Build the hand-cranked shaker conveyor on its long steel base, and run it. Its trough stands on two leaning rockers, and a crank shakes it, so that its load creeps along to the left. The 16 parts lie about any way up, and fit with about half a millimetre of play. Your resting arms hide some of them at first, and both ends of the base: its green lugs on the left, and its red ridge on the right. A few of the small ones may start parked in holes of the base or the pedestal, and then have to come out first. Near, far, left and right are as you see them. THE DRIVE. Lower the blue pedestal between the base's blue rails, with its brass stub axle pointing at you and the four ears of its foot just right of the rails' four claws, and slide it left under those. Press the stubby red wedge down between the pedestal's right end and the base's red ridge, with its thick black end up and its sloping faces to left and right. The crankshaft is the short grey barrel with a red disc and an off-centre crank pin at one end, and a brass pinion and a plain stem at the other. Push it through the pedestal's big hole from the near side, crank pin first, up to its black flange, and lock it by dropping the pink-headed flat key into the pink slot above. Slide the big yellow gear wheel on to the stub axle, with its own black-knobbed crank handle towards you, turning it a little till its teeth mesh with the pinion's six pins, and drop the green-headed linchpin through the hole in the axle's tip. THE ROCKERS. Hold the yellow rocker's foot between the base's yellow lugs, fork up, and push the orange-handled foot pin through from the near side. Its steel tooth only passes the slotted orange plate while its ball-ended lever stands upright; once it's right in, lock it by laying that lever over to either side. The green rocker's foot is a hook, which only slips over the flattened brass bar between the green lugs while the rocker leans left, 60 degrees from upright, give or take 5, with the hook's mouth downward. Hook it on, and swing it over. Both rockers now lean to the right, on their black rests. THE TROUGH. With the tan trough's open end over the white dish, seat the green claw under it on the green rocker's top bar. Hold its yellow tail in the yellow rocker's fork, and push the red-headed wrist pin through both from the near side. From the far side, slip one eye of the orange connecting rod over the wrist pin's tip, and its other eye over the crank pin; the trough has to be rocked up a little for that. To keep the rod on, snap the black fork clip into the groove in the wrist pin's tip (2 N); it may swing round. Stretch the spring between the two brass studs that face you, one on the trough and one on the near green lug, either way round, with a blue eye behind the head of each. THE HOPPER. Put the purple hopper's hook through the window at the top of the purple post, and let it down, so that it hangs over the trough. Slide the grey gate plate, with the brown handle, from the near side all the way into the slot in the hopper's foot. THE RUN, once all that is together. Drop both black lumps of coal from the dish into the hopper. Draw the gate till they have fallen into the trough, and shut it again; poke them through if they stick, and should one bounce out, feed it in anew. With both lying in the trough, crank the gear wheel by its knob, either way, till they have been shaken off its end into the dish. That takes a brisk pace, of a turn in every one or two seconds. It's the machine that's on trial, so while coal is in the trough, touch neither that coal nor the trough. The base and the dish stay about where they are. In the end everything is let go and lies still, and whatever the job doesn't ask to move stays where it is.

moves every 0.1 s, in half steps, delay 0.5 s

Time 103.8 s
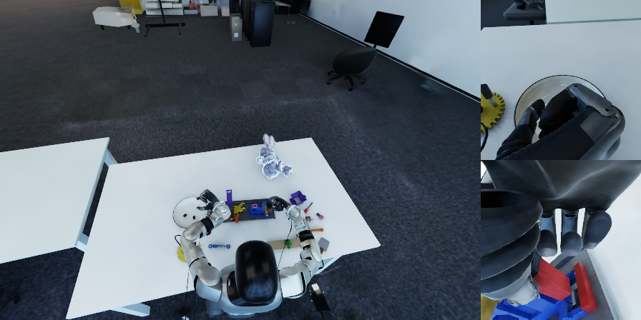C548 R542737381413549492507497400018e575716313 L452722378409540488488502599042e455699327

hold
R499500502
R499502502504500502490
R499506502
R497510501
R498510499
R496508498
R497506496
R499504497
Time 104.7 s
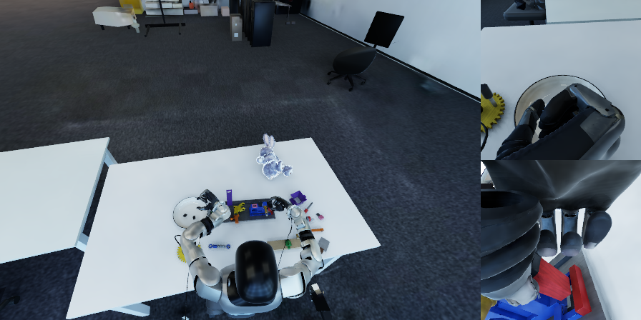C548 R543737381413549493507498400018e575716313 L452722378409540488488502599042e455699327

R499504497
R499504497
R499504497
hold
hold
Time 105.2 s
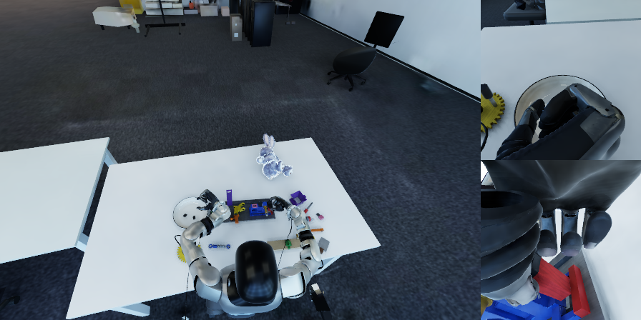C548 R543738381413549493507498400018e575717313 L452722378409540488488502599042e455699327

hold
R498506499
R499510502498500499490
R499514502
R499516502496500498490
R499516502
R499516502
R499510502
R499508502
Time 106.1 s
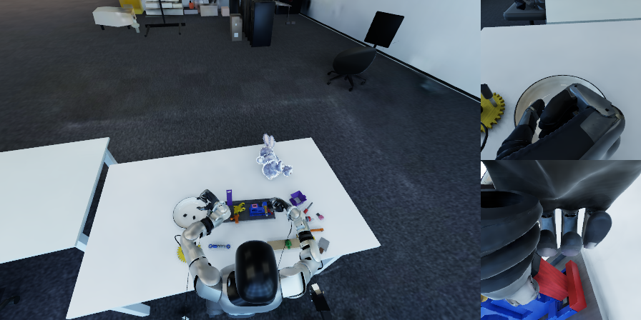C548 R542740381413549493506497400018e575717313 L452722378409540488488502599042e455699327

R500500500500500500490
hold
hold
hold
R501506498498500499490
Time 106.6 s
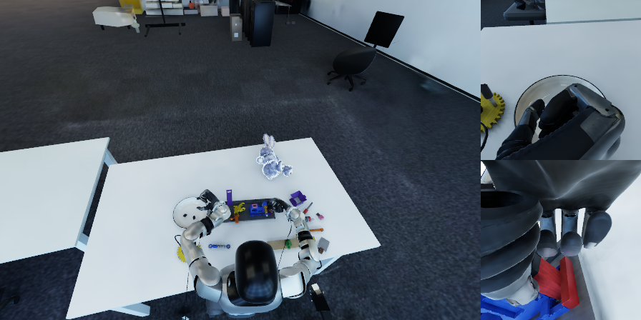C548 R542741381413548492507497400018e574718314 L452722378409540488488502599042e455699327

R502512496496500498490
R503512495
R502512496
R502512496
R502512496
R502512496
R502512496
R502512496
R502510496
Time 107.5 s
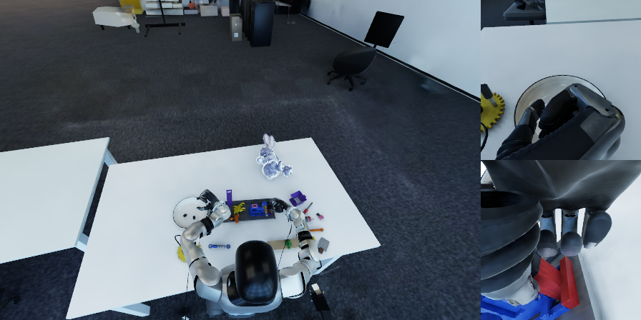C548 R542741381413548492507497400018e574718314 L452722378409540488488502599042e455699327

R502510496
R502510496495502497523
R502510496495502497523
R502510496496500498517
R499494502502498501505
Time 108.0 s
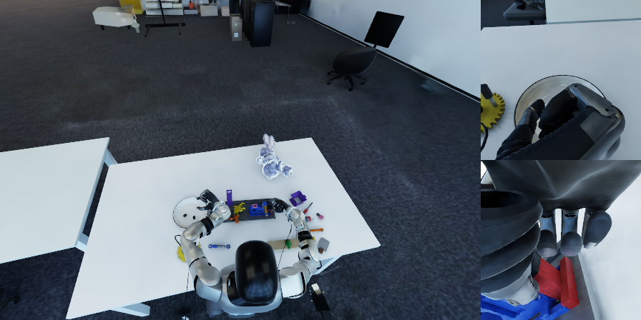C548 R542741381413548492507497400018e574718314 L452722378409540488488502599042e455699327

R499492502
R498494504
R499494502
R499496502
hold
hold
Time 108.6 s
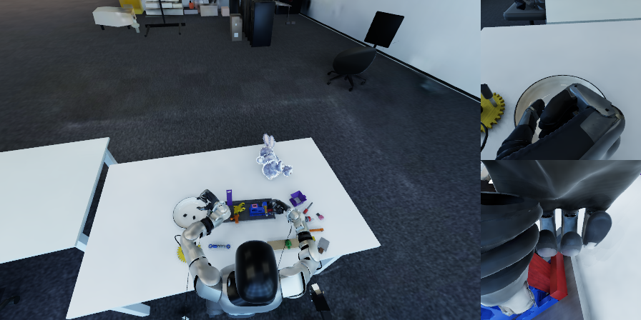C548 R543744380413549491507494400034e574718313 L452722378409540488488502599042e455699327

hold
R512492502
R524484502
R539478503
R545474505
R544480490499492481484
R544486474496484461484
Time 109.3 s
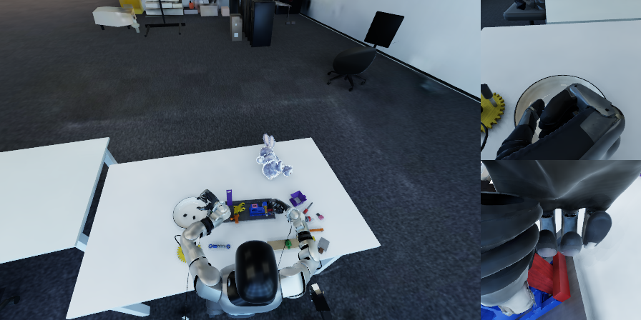C548 R544742380414550491507494400034e574717314 L452722378409540488488502599042e455699327

R544496458495476435492
R542506452492472423500
R547512453494474415500
R552514456497478414500
R556512460501482411500
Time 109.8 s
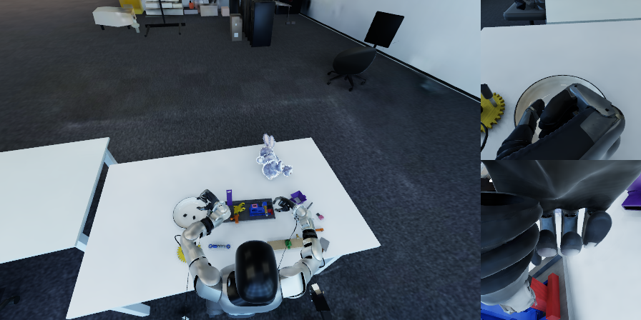C548 R552738379419558488510494401022e577713313 L452722378409540488488502599042e455699327

R558508466505482412500
R558504473513484411500
R560502478517484411500
R553502483521486416500
R548502488524484420500
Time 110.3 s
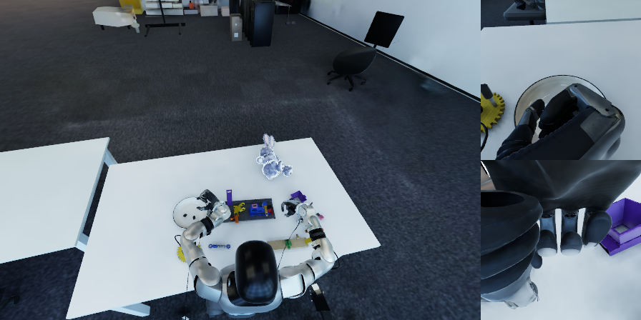C548 R563738370470592476521481404021e584704309 L452722378409540488488502599042e455699327

R535502494526486432500
R527504497526486444500
R519508499523490458500
R512512500520490468500
R508506502513494480500
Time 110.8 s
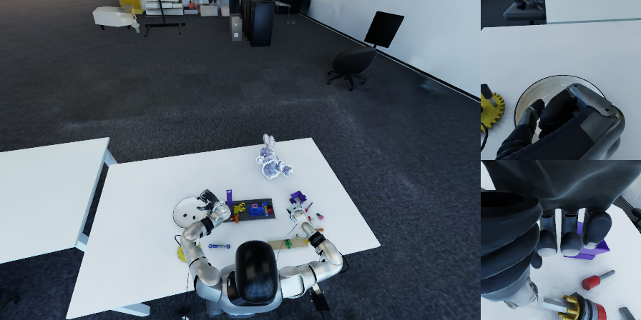C548 R573739365533594488522480405021e587700305 L452722378409540488488502599042e455699327

R506504501508496490500
R504502500
R505504498
R505502498
R506504497
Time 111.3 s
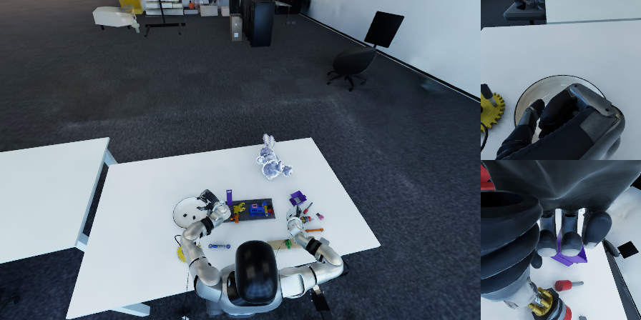C548 R576740364560580505525487404021e587702303 L452722378409540488488502599042e455699327

R505502498
R505502498
hold
hold
hold
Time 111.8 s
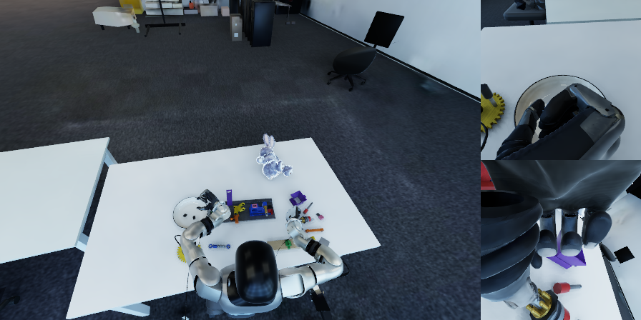C548 R576740365560579507526489404021e587702303 L452722378409540488488502599042e455699327

hold
hold
hold
R502506501
R504510502502502501500
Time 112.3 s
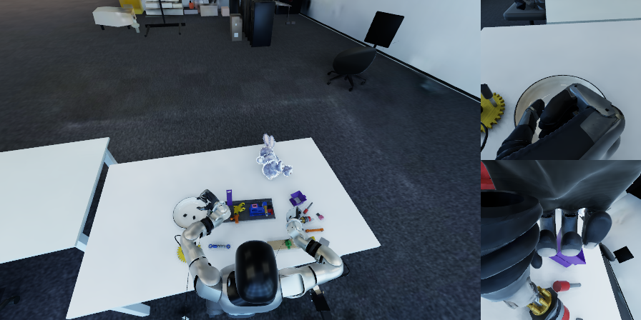C548 R577741364561579507526488404021e587703302 L452722378409540488488502599042e455699327

R506514501
R504516502504502502500
R504518502
R501518503
R502518501
R502518501
R502518501
R499514502
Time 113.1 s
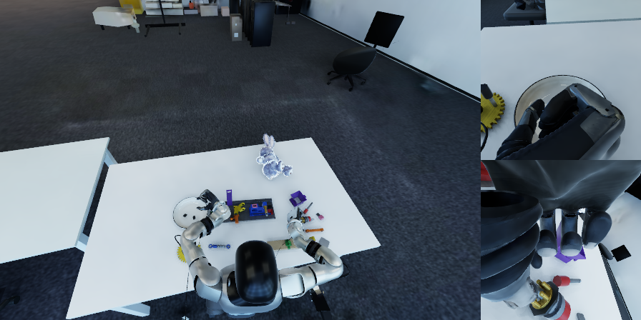C548 R579743365561579507524490403021e587704302 L452722378409540488488502599042e455699327

R497508501
R496504500
R496504500
R496502500
R496502500
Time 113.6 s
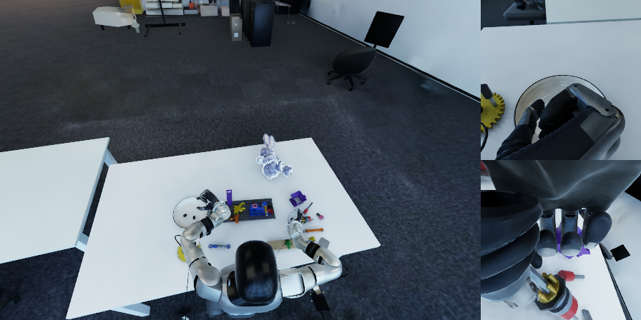C548 R580746365561579507524490403021e587705302 L452722378409540488488502599042e455699327

R496502500
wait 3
R500500500500500500493
R500500500500500500493
hold
hold
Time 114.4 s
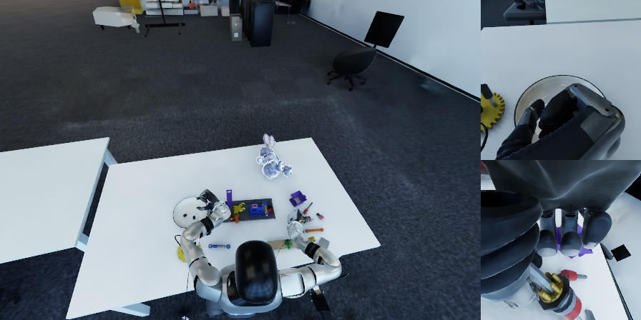C548 R579747365561579507524490403021e587706302 L452722378409540488488502599042e455699327

R500502500500500500487
R500502500500500500487
R500500500500500500494
R500500500498500499494
R500500500498500499494
R501488498
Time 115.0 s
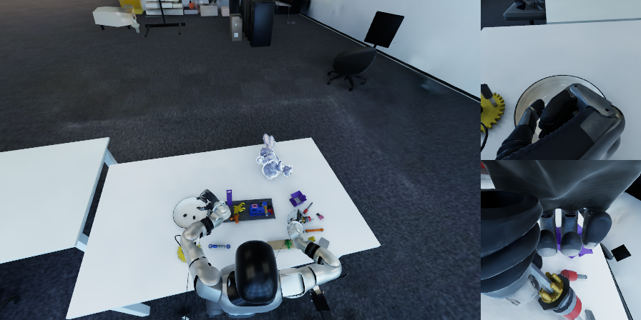C548 R579747365561579507524490403010e587706302 L452722378409540488488502599042e455699327

R500476500
R499454502
R498438504
R501454503
R497478501
R500492500
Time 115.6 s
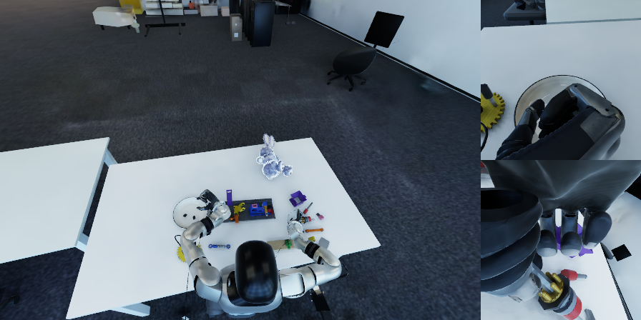C548 R579746364561579506524489404010e587705302 L452722378409540488488502599042e455699327

R502492501
R502492501
R502494501
R502496501
R501496503
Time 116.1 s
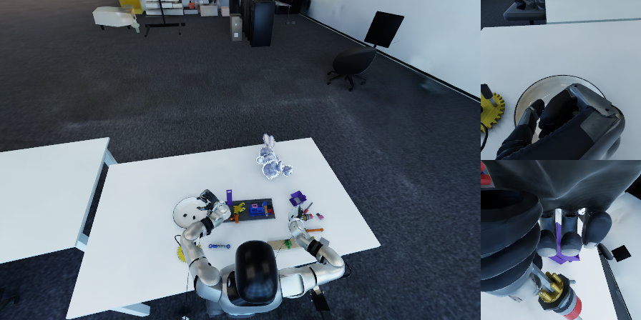C548 R579739365561579507525489404010e588701302 L452722378409540488488502599042e455699327

hold
hold
hold
hold
R491470504504498497494
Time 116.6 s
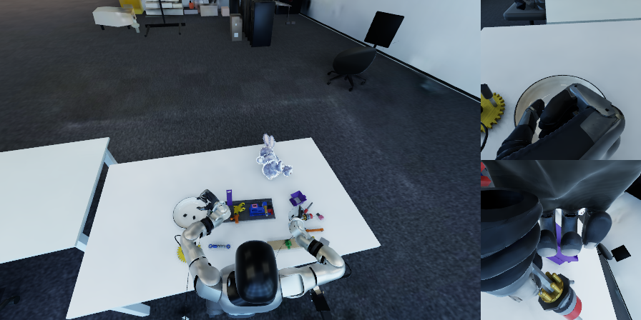C548 R579739365561579507524489404010e588701302 L452722378409540488488502599042e455699327

R482440508507494492494
R460404510514482487494
R446388507519474483494
R428390502524460477494
R416400499527450472494
R402430496527438472494
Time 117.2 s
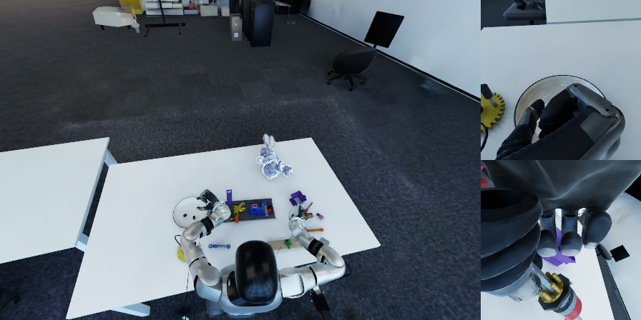C548 R578734366562578509525491404010e588699302 L452722378409540488488502599042e455699327

R393454496523430474494
R383490488518420480494
R379510483513414484494
R377540471506412494494
R378560460497412501494
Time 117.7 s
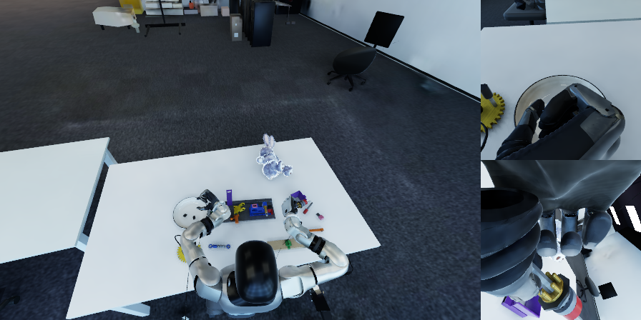C548 R563711367566563541552501415010e588693303 L452722378409540488488502599042e455699327

R384578445488412509494
R392586436482414515494
R418594437479428522494
R439596441477438526494
R474586465478462524494
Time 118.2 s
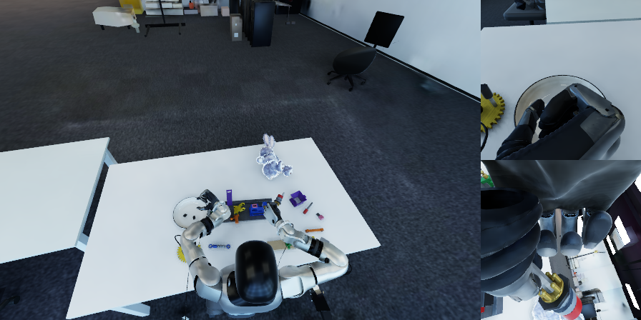C548 R538714363532554578592502461010e588695303 L452722378409540488488502599042e455699327

R494572485481482522494
R513554505486500517494
R519542515489506512494
R512524511493506508494
R502514501495502504494
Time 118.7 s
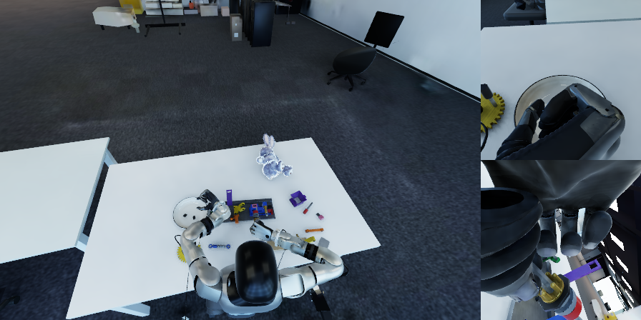C548 R521733351482566572598516510010e587703302 L452722378409540488488502599042e455699327

R494506494497500505494
R492504493
R492502493
R493502492
R495502493
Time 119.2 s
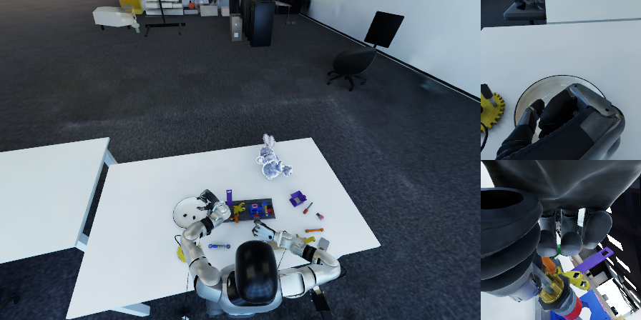C548 R525741354480569569597522506010e586708302 L452722378409540488488502599042e455699327

R496500495
R496500498
hold
hold
hold
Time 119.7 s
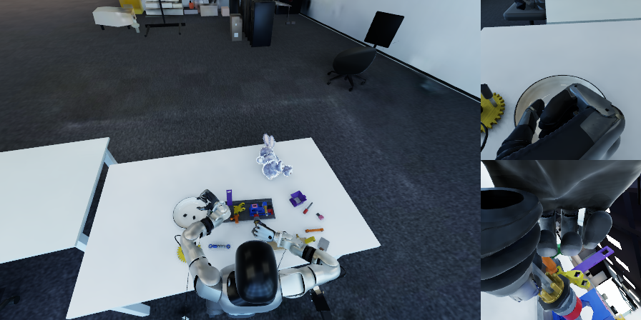C548 R525741353479570569597524506010e586708302 L452722378409540488488502599042e455699327

hold
R499500506499500502494
R499500511500498504494
R500500516499498506494
R504502514
R503500515501500503494
R502498517503500504494
R502498522502498505494
R504498518
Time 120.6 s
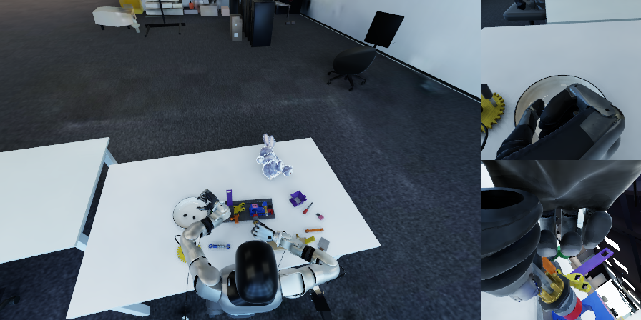C548 R524741354475569568596527507010e585709302 L452722378409540488488502599043e455699327

R504498518501500503494
R502498517502500505494
R502496522502500505494
R504496518
R505496512
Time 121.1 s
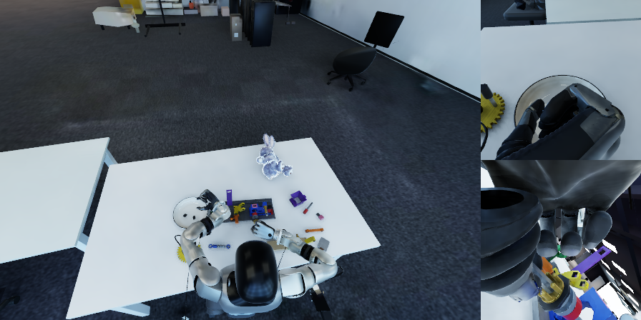C548 R523741356472568567595531509010e584710304 L452722378409540488488502599043e455699327

R503498506
R502496505
R502496505
R502496505
R503498504
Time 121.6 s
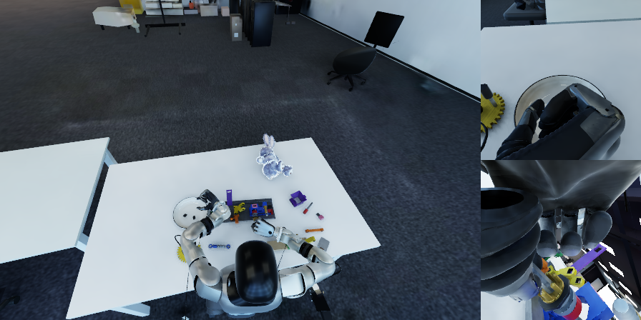C548 R523742359470568567594534509010e583711305 L452722378409540488488502599043e455699327

hold
hold
hold
R500500504
R501500507
R499500511
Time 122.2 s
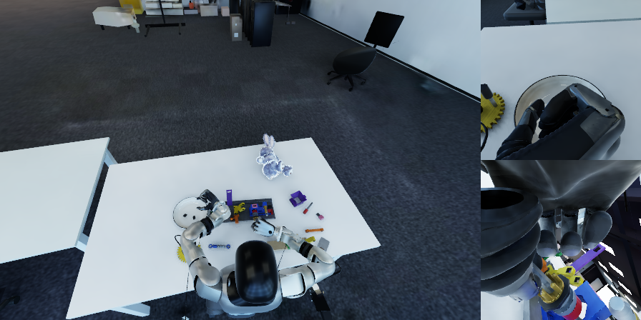C548 R524741359470567568594533509010e583711305 L452722378409540488488502599043e455699327

R499500511
R499500506
hold
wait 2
R500500504
R501500507
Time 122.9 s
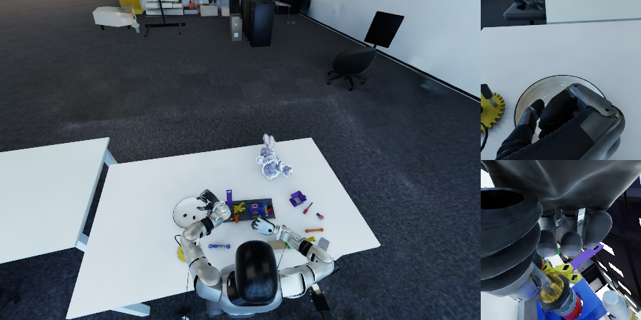C548 R524741361470567568594533509010e583711306 L452722378409540488488502599043e455699327

R500500512
R499500513
R498500515
R498500517502500501494
R499500518
R499502518
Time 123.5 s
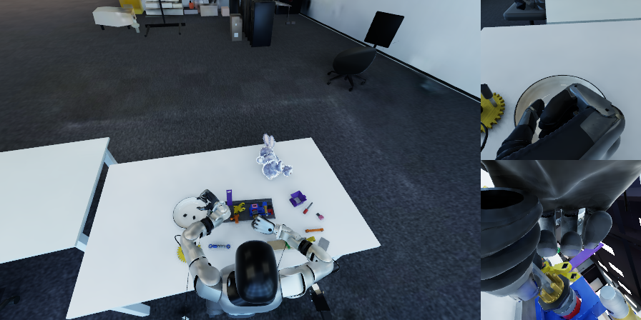C548 R524741362470567568594533509010e582711307 L452722378409540488488502599043e455699327

R500502516501502498494
R500502516
R500502516
R499502518503502499494
R500502512
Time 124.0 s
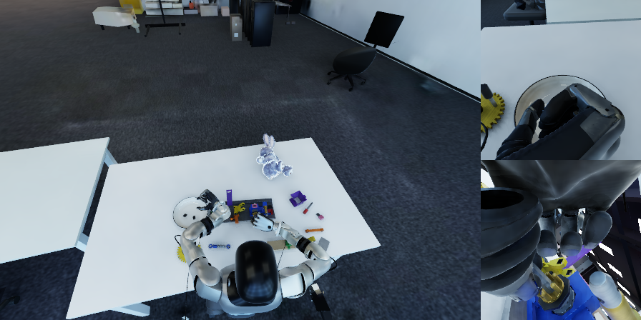C548 R523741366469567568594534509010e581712309 L452722378409540488488502599043e455699327

R502500505
R500500500500500500494
hold
hold
hold
